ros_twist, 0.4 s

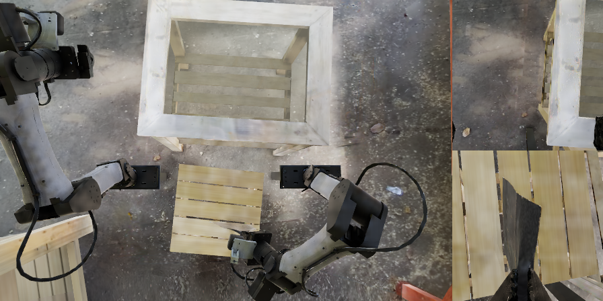R -185 -76 42, 30 43 -85, 95 -23 22, 8. L 276 352 315, 48 1 -88, 1 -100 0, 94. Camera 6 9 941, 9 -3 -100, 0 -100 3

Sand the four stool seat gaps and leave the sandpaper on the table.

right_twist: {linear: {x: 0.001, y: -0.001, z: -0.054}, angular: {x: 0.00, y: 0.00, z: 0.00}}
right_gripper: {position: 0.000}
left_twist: {linear: {x: 0.000, y: 0.000, z: 0.000}, angular: {x: 0.00, y: 0.00, z: 0.00}}
left_gripper: {position: 0.094}
